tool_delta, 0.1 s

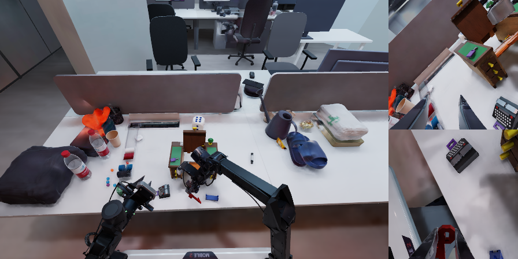R -18 739 333, -50 85 -14, 42 39 82, 19. L -194 648 325, 30 16 94, 70 63 -33, 35. Camera 865, 1 72 69, 100 -1 0

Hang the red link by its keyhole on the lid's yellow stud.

R510497485508508520486 L500500500500500500501
